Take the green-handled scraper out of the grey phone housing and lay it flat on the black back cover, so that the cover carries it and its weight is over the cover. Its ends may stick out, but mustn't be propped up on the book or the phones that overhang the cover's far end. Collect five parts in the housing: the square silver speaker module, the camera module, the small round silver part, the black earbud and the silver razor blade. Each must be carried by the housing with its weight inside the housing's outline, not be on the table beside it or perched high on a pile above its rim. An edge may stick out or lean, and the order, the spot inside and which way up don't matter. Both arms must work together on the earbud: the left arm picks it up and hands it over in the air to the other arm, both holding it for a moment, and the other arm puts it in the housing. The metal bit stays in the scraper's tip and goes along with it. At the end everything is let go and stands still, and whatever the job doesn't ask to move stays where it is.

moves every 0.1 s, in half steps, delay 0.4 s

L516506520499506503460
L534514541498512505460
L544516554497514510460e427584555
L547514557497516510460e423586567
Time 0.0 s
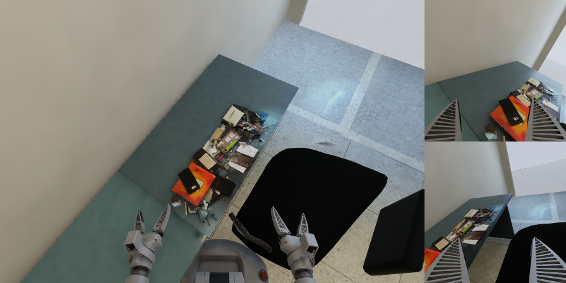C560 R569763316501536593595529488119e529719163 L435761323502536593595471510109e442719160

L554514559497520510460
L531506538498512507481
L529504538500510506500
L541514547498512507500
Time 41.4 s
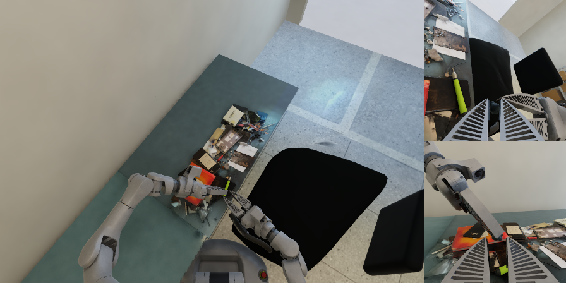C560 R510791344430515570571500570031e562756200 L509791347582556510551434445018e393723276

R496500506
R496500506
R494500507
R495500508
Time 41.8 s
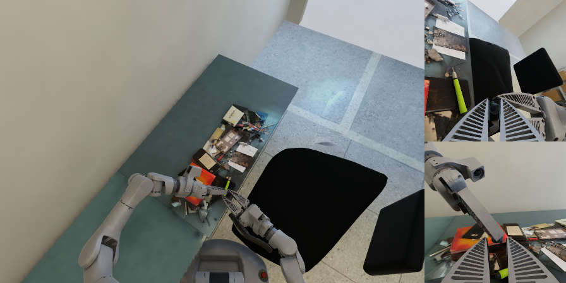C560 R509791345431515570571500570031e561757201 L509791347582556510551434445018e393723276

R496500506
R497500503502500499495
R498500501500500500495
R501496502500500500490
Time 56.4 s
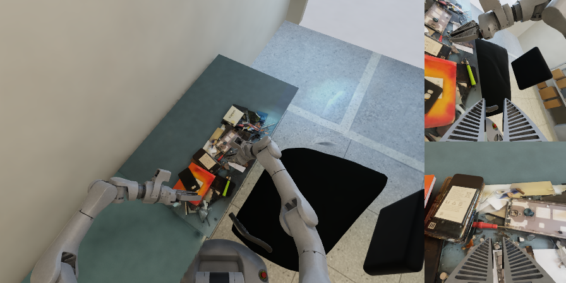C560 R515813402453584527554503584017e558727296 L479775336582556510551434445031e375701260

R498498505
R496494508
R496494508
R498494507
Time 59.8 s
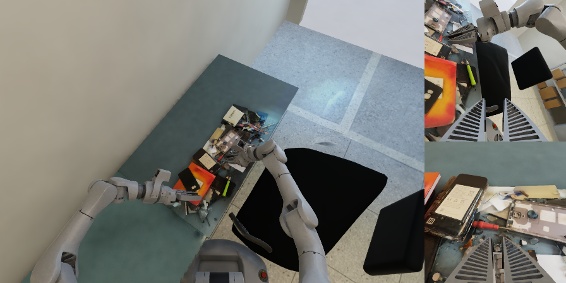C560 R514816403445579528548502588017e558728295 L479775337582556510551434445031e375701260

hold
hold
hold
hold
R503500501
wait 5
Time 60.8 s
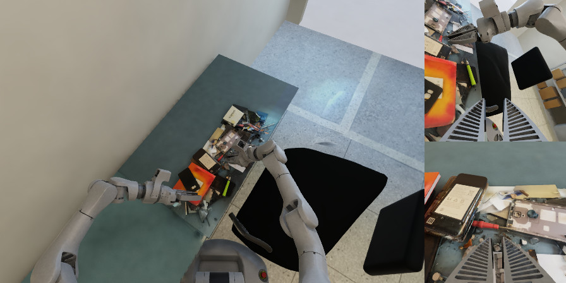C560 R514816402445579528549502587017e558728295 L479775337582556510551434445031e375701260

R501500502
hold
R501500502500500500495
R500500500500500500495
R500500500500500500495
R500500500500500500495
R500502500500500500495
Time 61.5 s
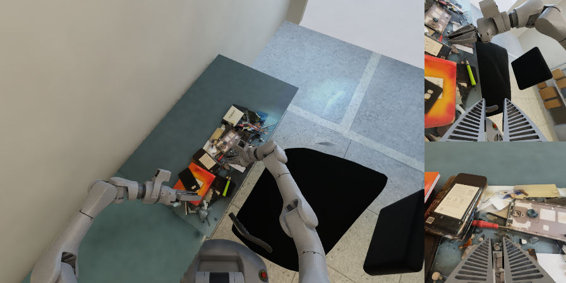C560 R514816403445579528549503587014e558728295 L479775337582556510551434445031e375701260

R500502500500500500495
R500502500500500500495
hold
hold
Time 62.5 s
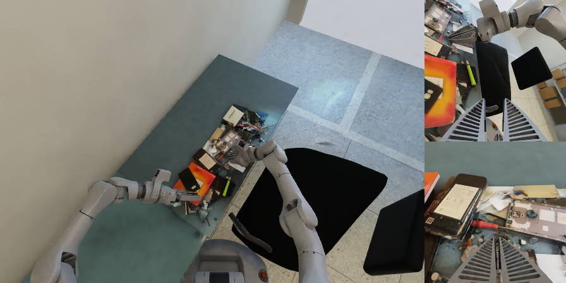C560 R514816403445578528548502587005e558727295 L479775336582556510551434445031e375701260

R500496500
R500494500
R501496497
hold
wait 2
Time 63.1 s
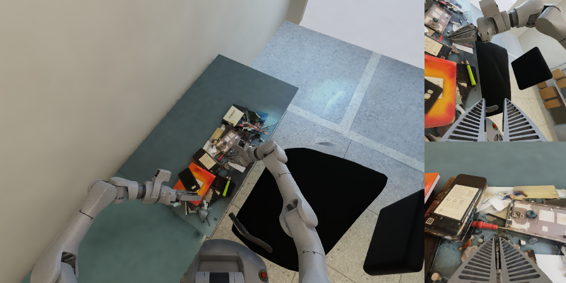C560 R514815403445578529548502587005e558728295 L479775336582556510551434445031e375701260

hold
R498480501500502500500
R499460503
R504466518500516500500
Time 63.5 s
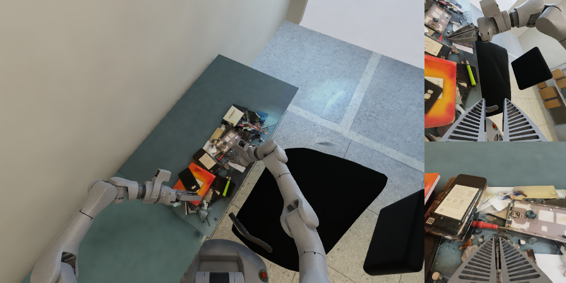C560 R515815403445579529549502587005e559728295 L479775336582556510551434445031e375701260

R509478531500530500500
R506492532501534502500
R499498532501534502500
R497502531501534502500
R493500533501532502500
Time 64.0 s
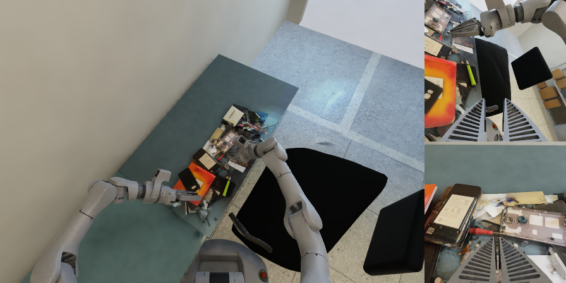C560 R516808407449579535559501581005e561729293 L479775336582556510551434445031e375701260

R493500533499534503500
R493500533499534503500
R492502531499534503500
R492500531501534504500
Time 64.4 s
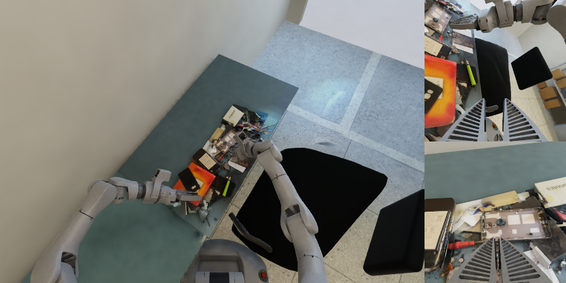C560 R519807416461577550579501561005e554730293 L479775336582556510551434445031e375701260

R487498518501518502500
R486502514499514503500
R498500524501520502500
R490492525503518501500
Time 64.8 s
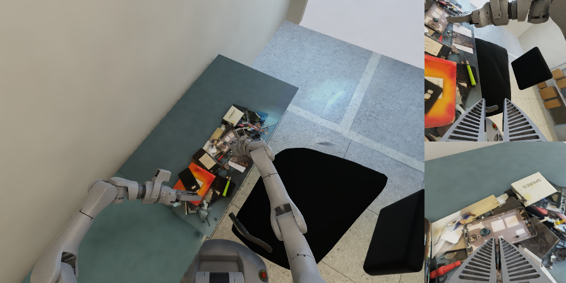C560 R520807423473577558591501541005e546728294 L479775336582556510551434445031e375701260

R487498516503510501500
R489504511
R495506508501502502500
R495500508
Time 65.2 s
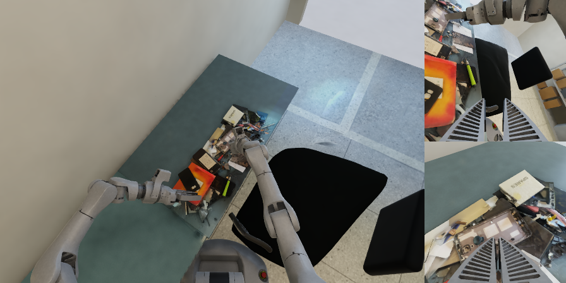C560 R520809426480577561596502529005e540724295 L479775336582556510551434445031e375701260

R494496507
R493500505
R495504504
R495506504
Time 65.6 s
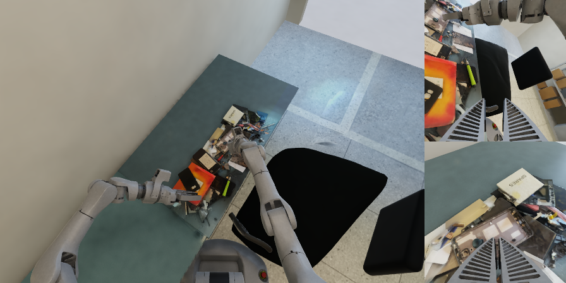C560 R520811427481577561596502528005e538722296 L479775336582556510551434445031e375701260

R496500506
R493496505
R493492505
R493494505
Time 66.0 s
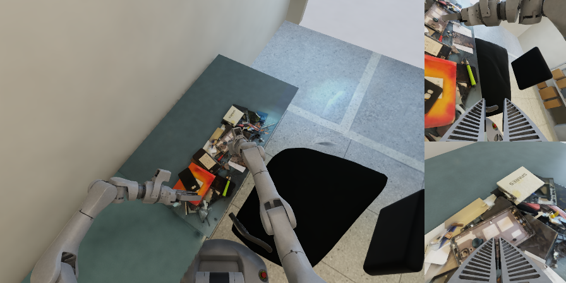C560 R520813427481577561596502528005e538721297 L479775336582556510551434445031e375701260

R495494504
R495494504
R495494504
R497496503
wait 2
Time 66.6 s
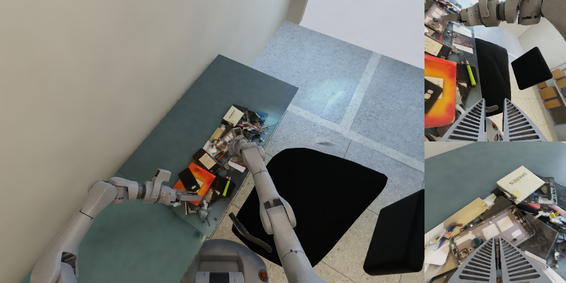C560 R520813427481577561596502528005e537720297 L479775336582556510551434445031e375701260

hold
R500500500500500500514
R500500500500500500511
R500500500500500500505
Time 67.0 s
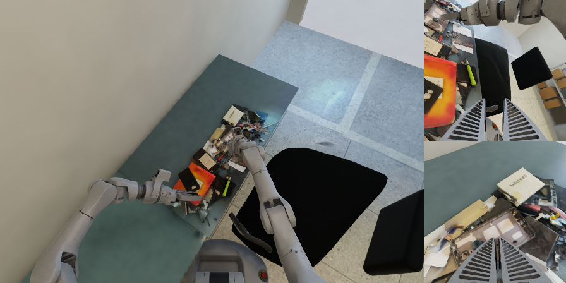C560 R519812427480576561596502528005e537720297 L479775336582556510551434445031e375701260

hold
hold
hold
R499480492
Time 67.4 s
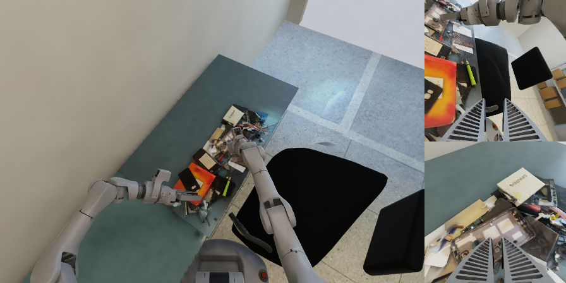C560 R519812427480576561596502528015e538721296 L479775336582556510551434445031e375701260

R501460485
R498474460497486497495
R491492441494476496495
R493508434494470496500
R493516434494468496500
R495520434493468494500
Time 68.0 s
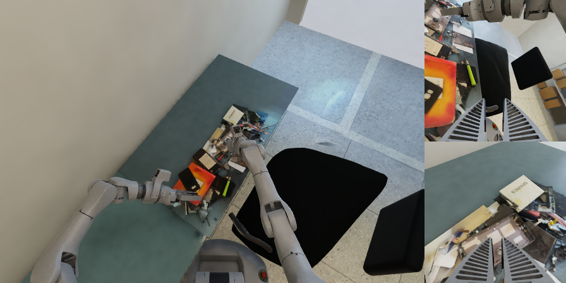C560 R516805425477576561595503532013e541726294 L479775336582556510551434445031e375701260

R493516436493468494500
R494514443496470495500
R498510454496474495500
R497508463497480497500
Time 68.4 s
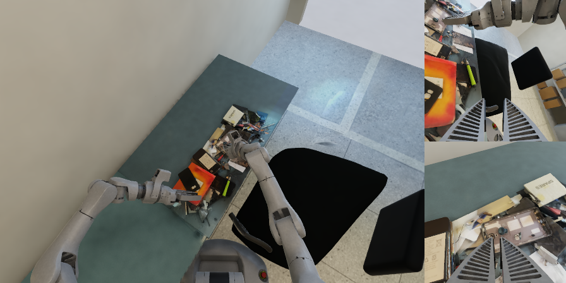C560 R511806412465579551584502554010e550734290 L479775336582556510551434445031e375701260

R501508478499486498500
R499514485501490497500
R500516487499492498500
R500516489499494498500
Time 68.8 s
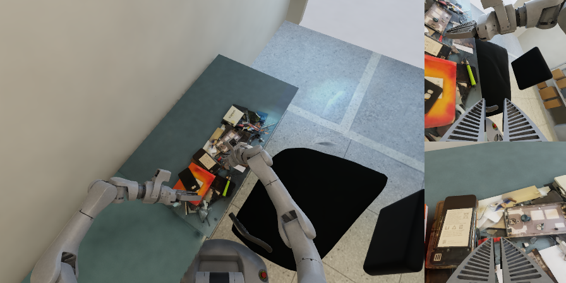C560 R508808401458581540572503569010e558736288 L479775336582556510551434445031e375701260

R506514493
R507512497
R507516497
R507518497
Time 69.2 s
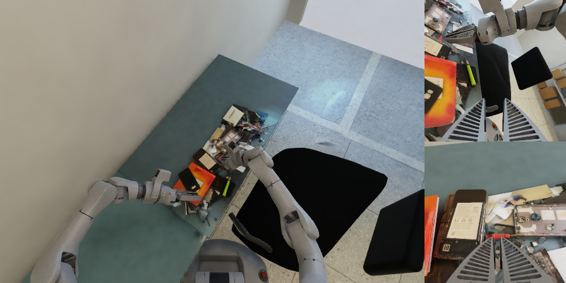C560 R506810398456582538568503573010e560737287 L479775336582556510551434445031e375701260

R506518498
R506518498
R504514499
R506510498
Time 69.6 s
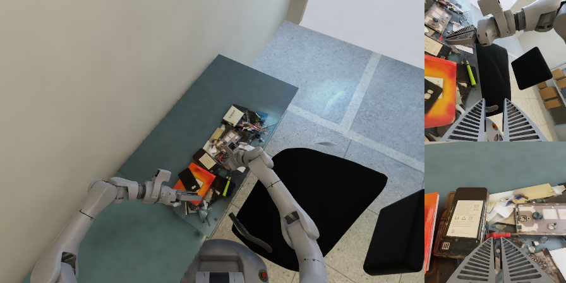C560 R507812398456581538568503574010e560737287 L479775336582556510551434445031e375701260

R504508499
R504508499
R504506499
R506506498
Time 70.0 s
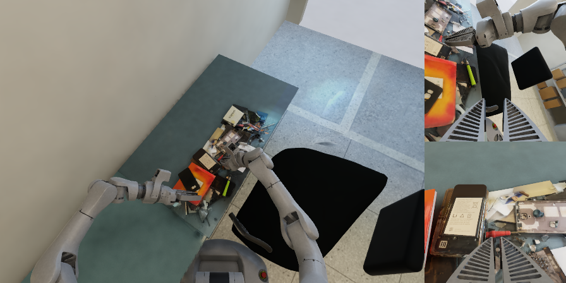C560 R507813398456581538568503574010e560737287 L479775336582556510551434445031e375701260

R504506499
hold
hold
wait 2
R502504499500502500500
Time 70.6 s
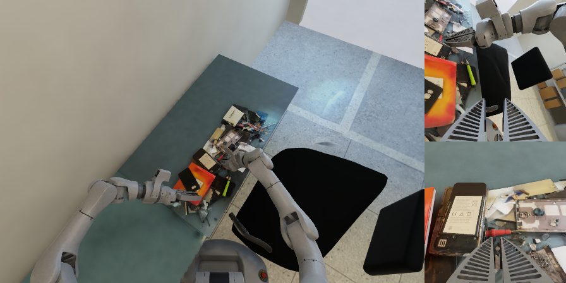C560 R507814398456582538568502574010e560737287 L479775336582556510551434445031e375701260

R502508499500506500500
R500506500500508500500
R500504500499506503500
R497502499
R500502500
hold
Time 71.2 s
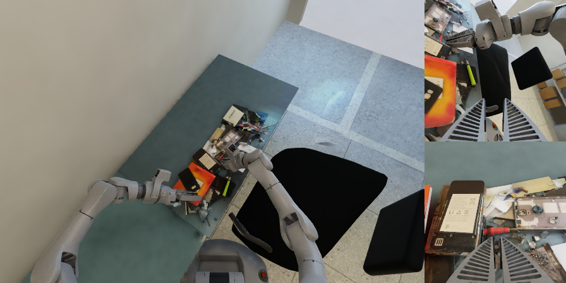C560 R508816398458582539570501572010e559738286 L479775336582556510551434445031e375701260

hold
hold
R498498501
hold
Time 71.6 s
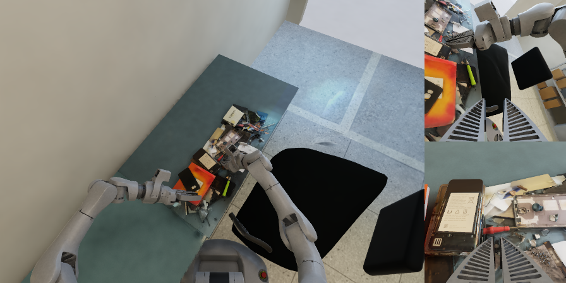C560 R508816398458582539570502571010e559739285 L479775336582556510551434445031e375701260

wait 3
R500500500500502500495
R500500500500502500495
R497502499500500500496
hold
hold
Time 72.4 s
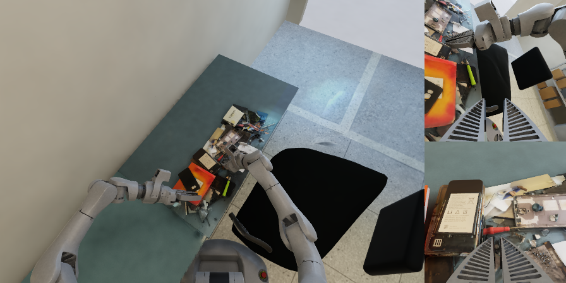C560 R508816398458582540571502570004e559739285 L479775336582556510551434445031e375701260

hold
R500500500499500498509
hold
hold
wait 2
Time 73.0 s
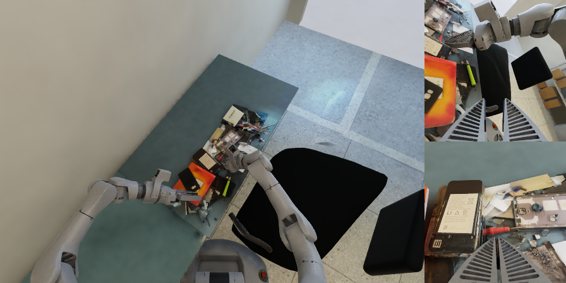C560 R508816398458582540571503570001e558739285 L479775336582556510551434445031e375701260

R503480501
R503460501
R505456524503514501500
R508466544503526503500
R499482549501530504500
R499496549501534502500
